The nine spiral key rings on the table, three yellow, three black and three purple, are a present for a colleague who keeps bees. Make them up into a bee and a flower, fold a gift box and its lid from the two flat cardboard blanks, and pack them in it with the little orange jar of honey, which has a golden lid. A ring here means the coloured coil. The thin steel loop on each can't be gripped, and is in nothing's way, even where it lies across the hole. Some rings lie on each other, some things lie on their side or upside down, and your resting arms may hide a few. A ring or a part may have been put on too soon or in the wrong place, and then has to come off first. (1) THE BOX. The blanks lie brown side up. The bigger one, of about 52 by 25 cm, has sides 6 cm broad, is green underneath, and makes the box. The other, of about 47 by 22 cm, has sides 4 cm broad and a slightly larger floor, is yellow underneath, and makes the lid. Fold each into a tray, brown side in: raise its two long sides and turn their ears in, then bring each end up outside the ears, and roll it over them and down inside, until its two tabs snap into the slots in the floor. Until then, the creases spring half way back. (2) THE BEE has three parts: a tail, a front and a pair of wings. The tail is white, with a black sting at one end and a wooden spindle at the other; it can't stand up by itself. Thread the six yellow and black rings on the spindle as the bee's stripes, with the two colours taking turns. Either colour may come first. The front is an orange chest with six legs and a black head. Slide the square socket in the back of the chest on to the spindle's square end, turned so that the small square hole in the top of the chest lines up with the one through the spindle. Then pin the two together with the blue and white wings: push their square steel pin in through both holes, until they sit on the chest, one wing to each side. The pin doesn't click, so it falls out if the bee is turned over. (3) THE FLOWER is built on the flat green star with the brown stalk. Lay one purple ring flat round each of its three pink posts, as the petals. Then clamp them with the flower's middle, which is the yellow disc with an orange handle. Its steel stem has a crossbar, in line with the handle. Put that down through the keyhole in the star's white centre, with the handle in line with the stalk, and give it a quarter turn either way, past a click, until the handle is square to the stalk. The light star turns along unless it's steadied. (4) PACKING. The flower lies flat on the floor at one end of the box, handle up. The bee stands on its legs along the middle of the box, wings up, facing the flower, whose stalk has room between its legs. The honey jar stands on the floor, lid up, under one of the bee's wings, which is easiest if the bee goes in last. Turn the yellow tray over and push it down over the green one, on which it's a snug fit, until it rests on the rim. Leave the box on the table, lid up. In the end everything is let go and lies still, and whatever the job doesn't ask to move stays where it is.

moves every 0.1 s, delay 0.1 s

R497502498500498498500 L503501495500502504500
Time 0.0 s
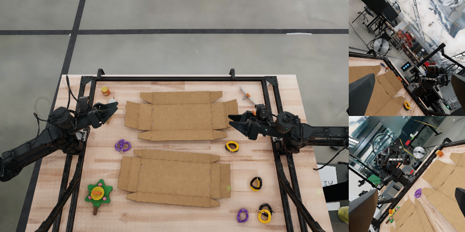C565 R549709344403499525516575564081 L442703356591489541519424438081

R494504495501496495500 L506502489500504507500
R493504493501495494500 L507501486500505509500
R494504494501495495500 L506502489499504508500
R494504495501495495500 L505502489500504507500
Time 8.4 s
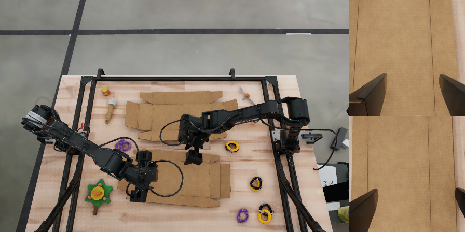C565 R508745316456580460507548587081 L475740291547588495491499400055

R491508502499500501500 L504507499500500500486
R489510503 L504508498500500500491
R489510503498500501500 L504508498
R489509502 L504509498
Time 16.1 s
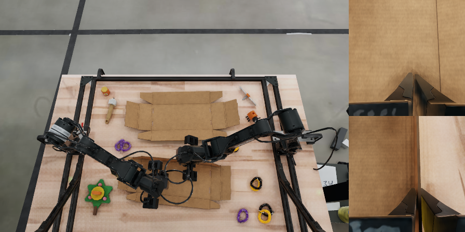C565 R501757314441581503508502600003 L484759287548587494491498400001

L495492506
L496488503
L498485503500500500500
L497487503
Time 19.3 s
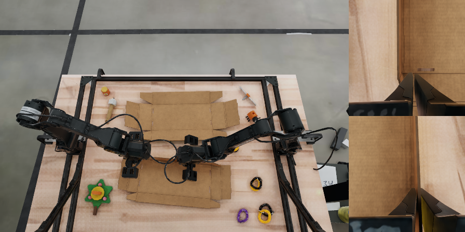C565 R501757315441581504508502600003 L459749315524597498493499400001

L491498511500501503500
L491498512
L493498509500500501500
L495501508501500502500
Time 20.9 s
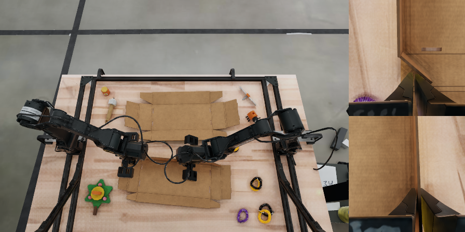C565 R501757315441581504508502600003 L453754315517599498492499400001

L508498491
L505498490502500499511
L503497488505500498511
L503497485506500497507
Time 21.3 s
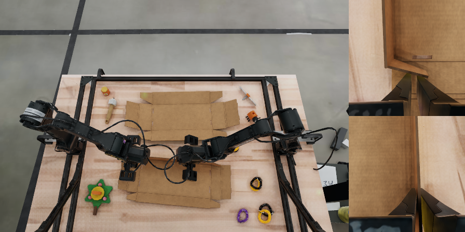C565 R501757315441581504508502600003 L455754311518598501491502400010

L502497488504500498500
L503497489504500498513
L502497488505500498513
L502496485506500497508
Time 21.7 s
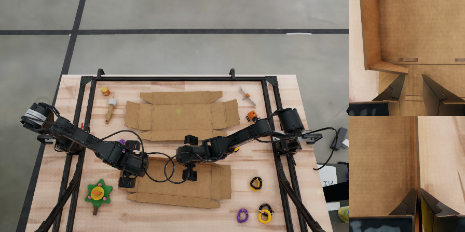C565 R501757315441581504508502600003 L456753306520598508491510401022

L502497488505500498500
L502497489505500498512
L502497488505500498512
L502496485506501497508
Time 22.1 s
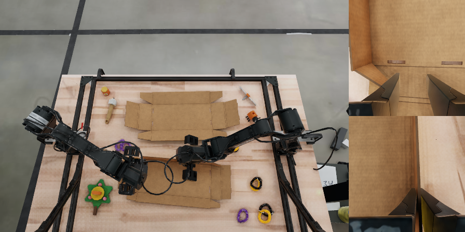C565 R501757315441581504508502600003 L456752301522596515491517402033

L502497488505500497500
L502497488505500498512
L502497487505500498512
L502497485506500498508
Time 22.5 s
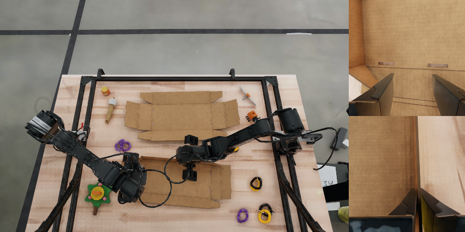C565 R501757315441581504508502600003 L457752296525594522491525404044

L502497489504500498500
L502497489504500498513
L502497487505500498512
L503496484506501497508
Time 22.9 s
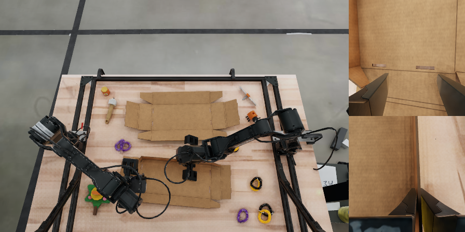C565 R501757315441581504508502600003 L457751291527592529491532406056

L502497489505500498500
L502497489505500498513
L502497487505500498512
L502496485505500497508
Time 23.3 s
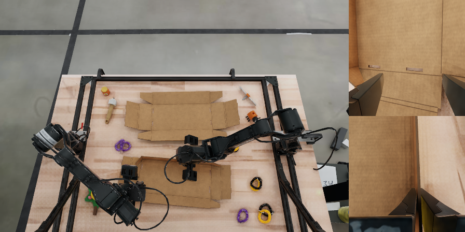C565 R501757315441581504508502600003 L458750287529589536492539408068

L501497488504500498500
L502498488505500499511
L503498487505500499511
L504498485505500498507
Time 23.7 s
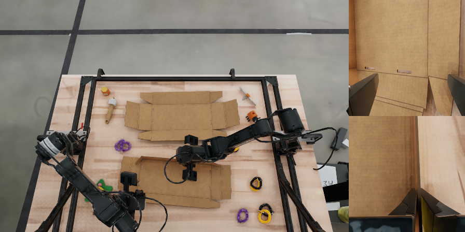C565 R501757315441581504508502600003 L458750282531586542493546411078

L503499490504500499500
L502504496
L501508501
L501511502
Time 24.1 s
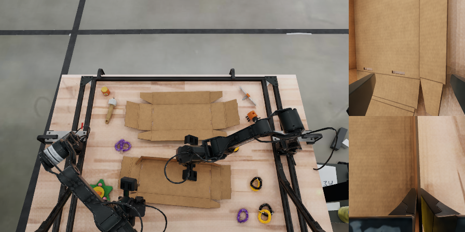C565 R501757315441581504508502600003 L459752280531584545493549413079

L501511501
L501506502
L501501504
L501498505
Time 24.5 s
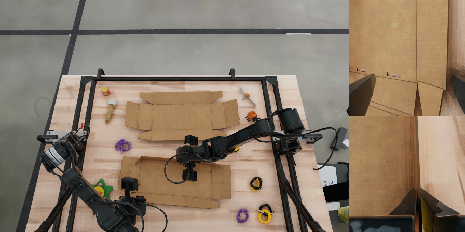C565 R501757315441581504508502600003 L459755281531584545493549413079

L501498505
L501493505
L502488505
L502490503
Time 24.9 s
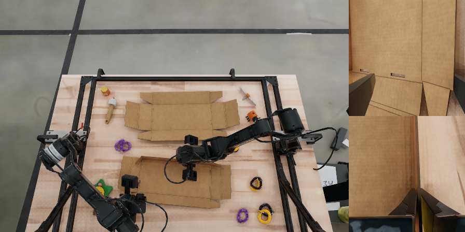C565 R501757315441581504509501600003 L459753282531584544493549413080

L501493507
L502494511
L502496514497500499500
L501499515495500500500
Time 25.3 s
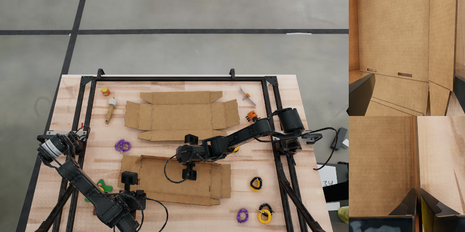C565 R501757316441581505509501600003 L459750286531585544493548412080

L500499510496500500500
L495499504
L490500501
L489500500
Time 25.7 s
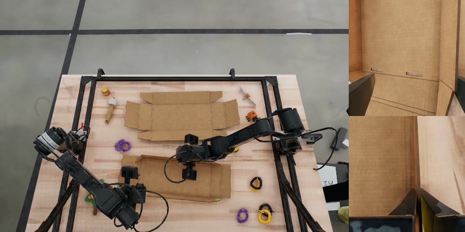C565 R501757316441581505509501600003 L457751289531586540492544411080

L490500500
L491499500
L491499500
L494499500
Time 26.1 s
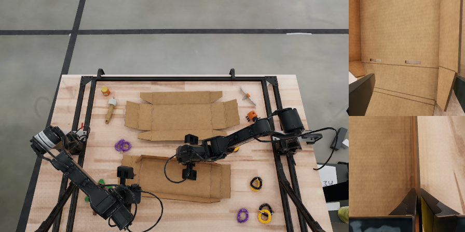C565 R501757316441581505509501600003 L453751289531586540492545411080

L496499502
L498498503
L499498505
L500498505
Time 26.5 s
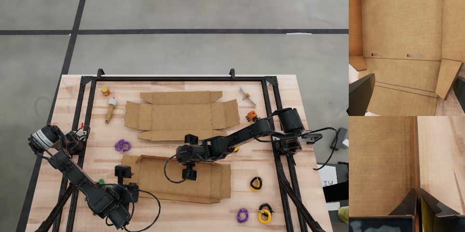C565 R501757316441581505509501600003 L452750290531586541493545411080

L500498504
L501498503
L503497503
L505498503
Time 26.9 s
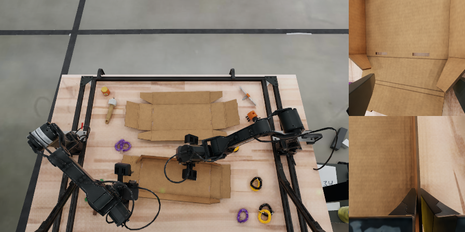C565 R501757316441581505509501600003 L452750292531586541493545411080

L505498503
L505498503
L504498502
L504497502
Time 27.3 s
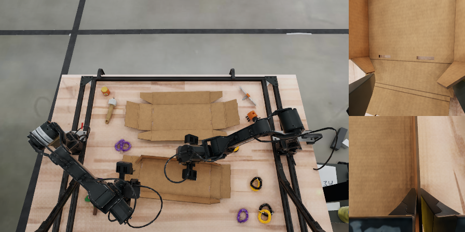C565 R501757316441581505509501600003 L453750293530586541493545411080

L504497502
L503498501
L502499500
L501499499
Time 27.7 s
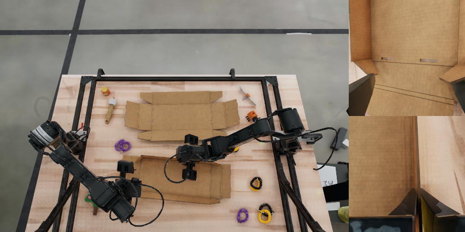C565 R501757316441581505509501600003 L454749294531586541493545411080

L501499499
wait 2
L495498498497501498500
L490497496494502497500
L486498495493502497500
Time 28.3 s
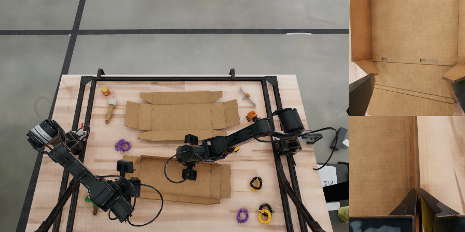C565 R501757316441581505509501600003 L453749293533587537492542409080

L486498495493502497500
L486499495493502497500
L486498495493502497500
L486498495493502497500
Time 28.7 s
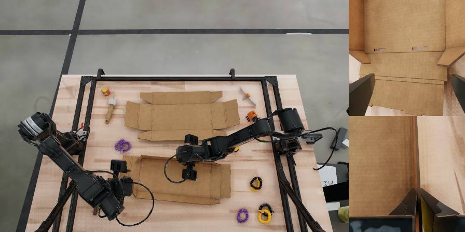C565 R501757316441581505509501600003 L447748291538588528491533406080

L486498495493502497500
L486499495493502497500
L486499495493502497500
L487500496491501497500
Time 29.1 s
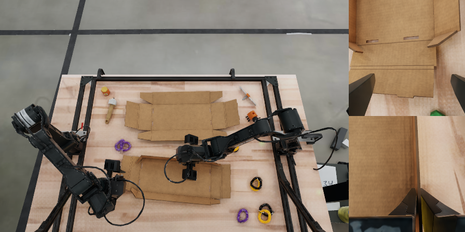C565 R501757316441581505509501600003 L442747290542589518490525404080

L488502495489501496500
L488503496488501495500
L487503496488501494500
L487504495487501495500
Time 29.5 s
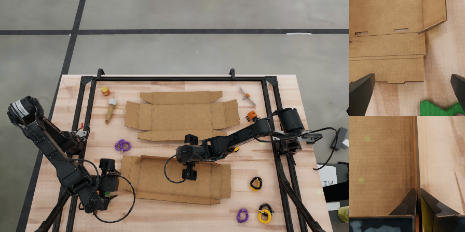C565 R501757316441581505509501600003 L437748288549587504490510401080

L488503495487501495500
L494506497492500496500
L499509499497500496500
L502510499499500496500
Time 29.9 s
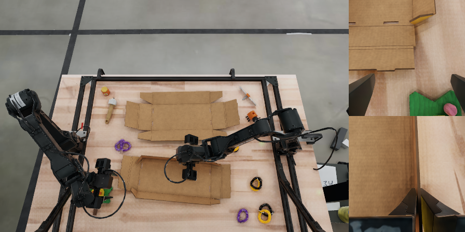C565 R501757316441581505509501600003 L435750287554584493490499401080

L501511500500500496500
L503509500500500497500
L505507500500500497500
L507506500500500496500
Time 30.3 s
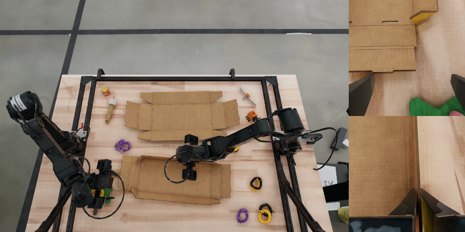C565 R501757316441581505509501600003 L436754286558581493490499401080

L507506499500500496500
L507499499
L508491499
L506491500
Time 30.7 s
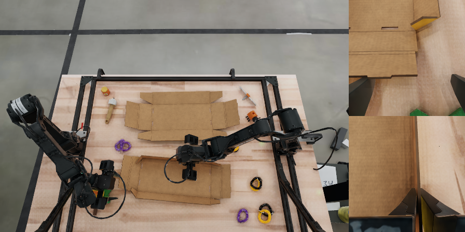C565 R501757316441581505509501600003 L439754286561579493490499401080

L506491499
L506489499
L505490499
L507492499
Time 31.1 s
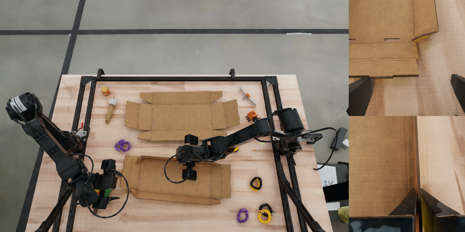C565 R501757315441581505509501600003 L441750286561579493490499401080

L510492499
L512490498
L509492498
L507499499501499500500
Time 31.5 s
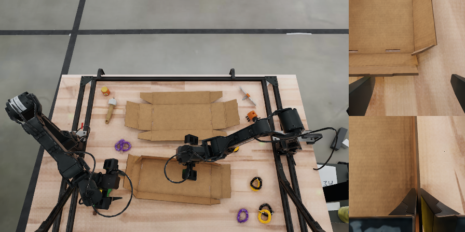C565 R501757315441581505509501600003 L445747286561579493490499401080

L504508500502498500500
L503511499502498500500
L503511499503498499500
L503511499503498499500
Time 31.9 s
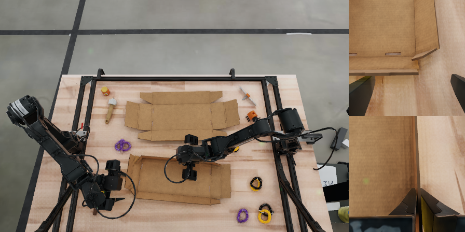C565 R501757315441581505509501600003 L446750285561579497492503400080

L503511500503498500500
L504511499502499500500
L504511499503499500500
L504508499503498501500
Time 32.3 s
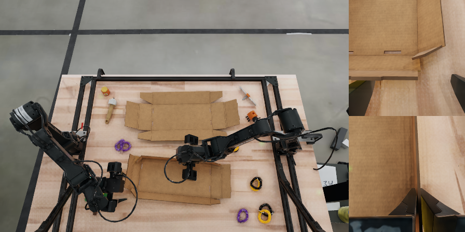C565 R501757315441581505509501600003 L448755285562579501494507400080

L504504500503497502500
L504503499503498502500
L504503499504498502500
L505501500504497503500
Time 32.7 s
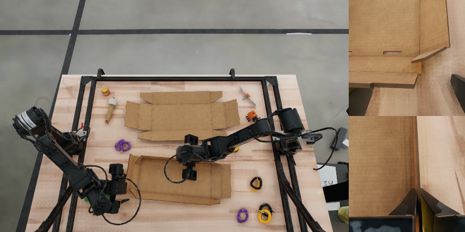C565 R501757315441581505509501600003 L449756285559580507496512401080

L506500500504496504500
L506499500504496505500
L505499500505496505500
L506498499505495505500
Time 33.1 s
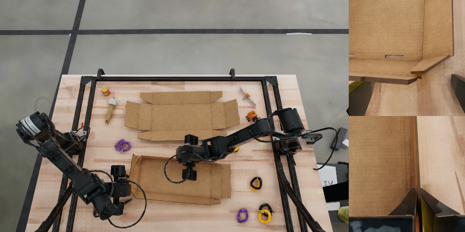C565 R501757315441581505509501600003 L451756285553583516501518402080

L506499499504495505500
L506498499503495505500
L505499500503495505500
L506499500503496505500
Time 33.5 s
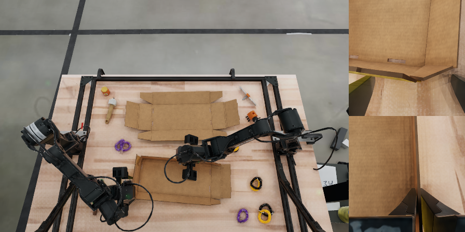C565 R501757315441581504509501600003 L453756285546586524506524403080

L506499500503495505500
L504499500502497503500
L503499500502497502500
L504499500502497503500
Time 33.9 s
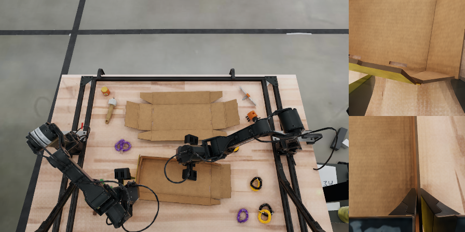C565 R501757315441581504509501600003 L455756285540587529509528404080

L504499500501497503500
L505499499501497503500
L505499500502496504500
L504499499502497503500
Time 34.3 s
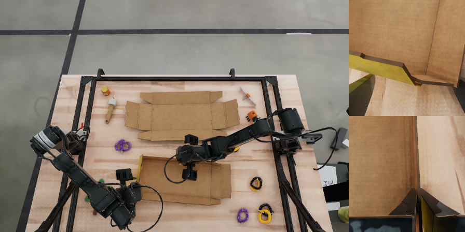C565 R501757315441581504509501600003 L457755285534588533512531406080

L502499501
L501499504500500498500
L501499505
L502499506500500498500
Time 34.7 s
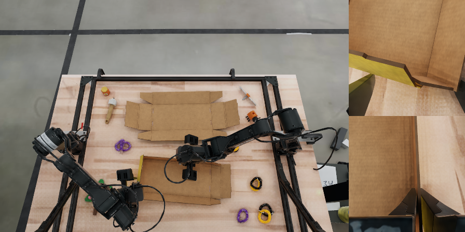C565 R501757315441581505509501600003 L457755285534588533513530406080

L502499506500500498500
L501500506
L501499504
L501499503
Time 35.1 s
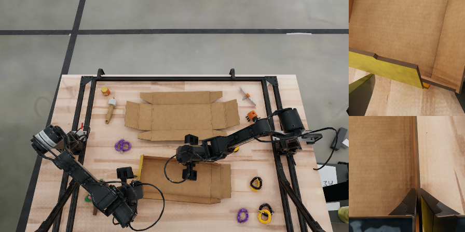C565 R502757315441581505509501600003 L457755287535588533514530406080

hold
hold
hold
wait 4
L501499505500501497500
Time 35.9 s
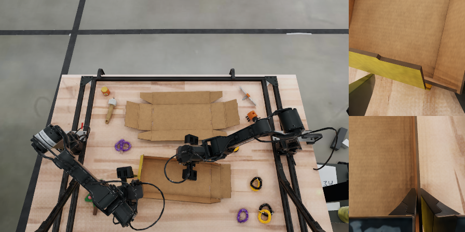C565 R502757315441581505509501600003 L457755287535588533514530406080

L502499511499502495500
L502499514499502495500
L502498515500501495500
L501493509505502497500
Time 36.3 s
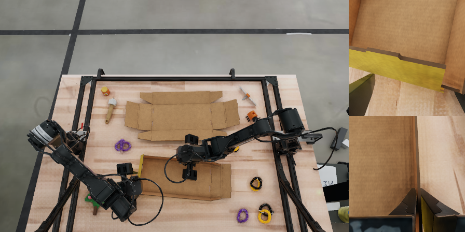C565 R502757316442581505509500600003 L457755291541586530513527405080

L500487503509503499500
R499500498 L501488500508503500500
R499500498 L506494500504501502500
R499500498 L512498500501498504500
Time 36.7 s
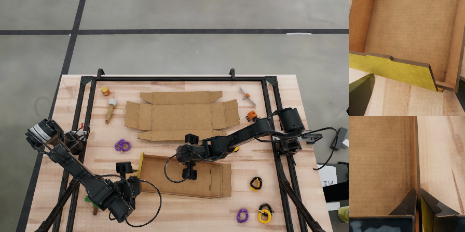C565 R502757316442581506510500600003 L458751292542583536509536407081

R499500498 L514498499500498504500
R499499498 L513502500499497507500
R499500498 L512506499499496509500
R499500498 L508505499499497507500
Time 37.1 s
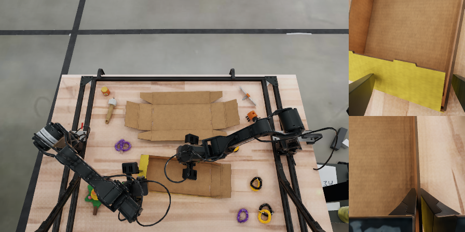C565 R502757316442581506510500600003 L464751292533587537510536407081

R499500498 L502508500496500508500
R499499498 L501511499491501509500
R499499498 L498507496492507508500
R499500498 L493503494496513505500
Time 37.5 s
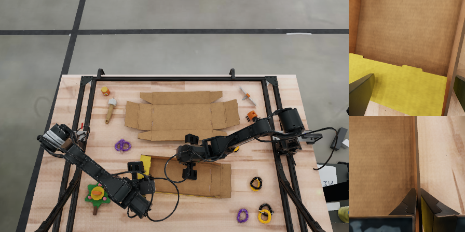C565 R502757316442581506510500600003 L465754292525592530506529405081

R499500498 L491501493498516504500
R499499499 L492500492497516504500
L492500492497517503500
L492500492497517503500
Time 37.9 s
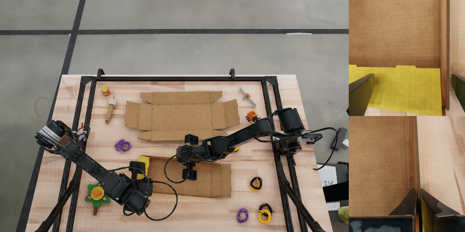C565 R502757316442581505509500600003 L462753289527594521483526405081

L493500497498517503500
L494500501500518504500
L494502503501518504500
L495501503501518503500
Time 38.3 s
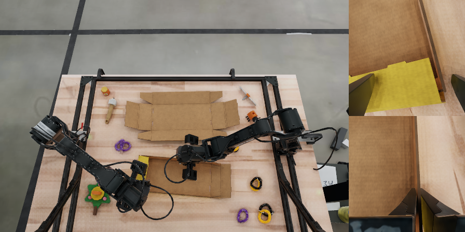C565 R502757316442581505509500600003 L460753290527595514459524412081

L494501503501519503495
L494501503502519503495
L493501504502518503495
L494501504501518503500
